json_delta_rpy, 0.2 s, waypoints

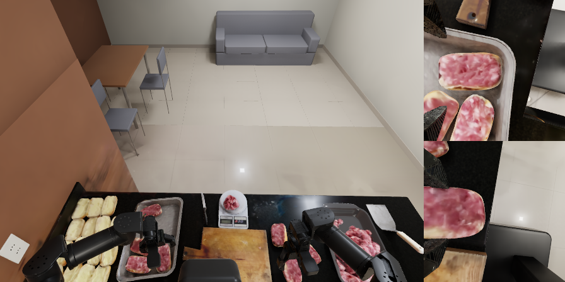R 254 -353 84, -26 -4 -97, -16 99 0, 67. L 316 244 80, 0 0 -100, -25 97 0, 95. Camera -43 -23 1188, 70 3 -71, 3 -100 -1

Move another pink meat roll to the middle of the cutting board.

{"right": {"position": {"x": -0.1, "y": -0.1, "z": 0.1}, "rotation": {"roll": 0.0, "pitch": 0.0, "yaw": 0.1}, "grip": 0.65}, "left": {"position": {"x": -0.2, "y": 0.2, "z": -0.1}}}
